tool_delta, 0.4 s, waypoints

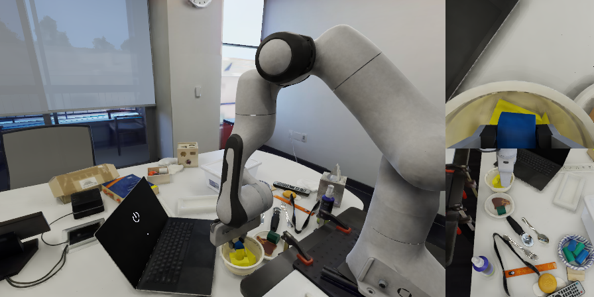R 69 588 635, 7 99 -8, 83 -2 56, 30. Camera 651, 1 34 94, 100 -3 0

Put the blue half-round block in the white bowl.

R501496514501500504496
